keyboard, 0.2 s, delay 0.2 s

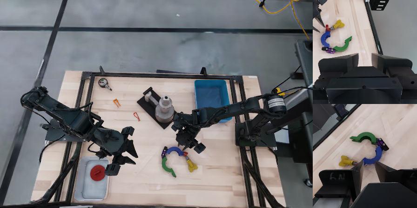R 133 957 208, -33 83 -46, -66 15 74, 25. L -78 738 114, 62 71 -34, -24 -23 -94, 22. Camera 1031, 1 91 42, 100 -1 0

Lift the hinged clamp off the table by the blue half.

R> a5 f1 i4 e6 l4 x1
